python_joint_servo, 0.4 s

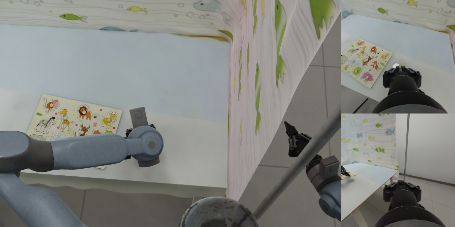R joints -36 13 -35 108 65 17 11, 518 -253 118, 86 40 -31, 42 -91 -1, 0. L joints -22 -41 80 -113 -133 -9 -69, 490 209 51, 48 15 -86, 31 -95 0, 12. Camera -64 61 1425, 41 3 -91, 8 -100 0
right.servo_j([-0.634, 0.235, -0.618, 1.891, 1.129, 0.300, 0.198])
right.gripper.move(0.000)
left.servo_j([-0.382, -0.712, 1.404, -1.973, -2.325, -0.153, -1.203])
left.gripper.move(0.012)

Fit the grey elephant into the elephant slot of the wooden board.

left.servo_j([-0.346, -0.427, 1.370, -2.013, -2.285, -0.076, -1.134])
left.gripper.move(0.000)
